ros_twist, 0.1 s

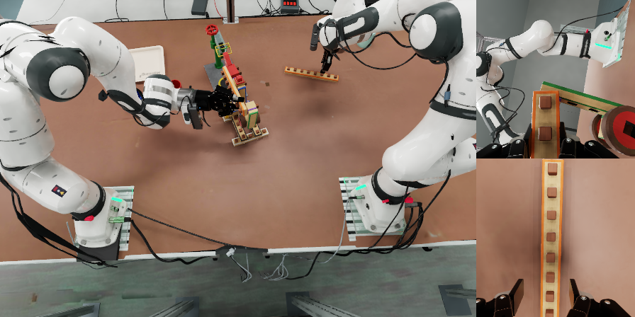R 584 -415 73, 0 1 -100, 96 -27 0, 58. L 299 -22 227, -20 -97 9, -19 -5 -98, 32. Camera -257 11 1030, 39 -1 -92, -5 -100 -1

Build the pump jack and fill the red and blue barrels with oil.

right_twist: {linear: {x: 0.002, y: -0.004, z: 0.000}, angular: {x: 0.00, y: 0.00, z: 0.00}}
right_gripper: {position: 0.057}
left_twist: {linear: {x: 0.000, y: 0.000, z: 0.000}, angular: {x: 0.00, y: 0.00, z: 0.00}}
left_gripper: {position: 0.000}
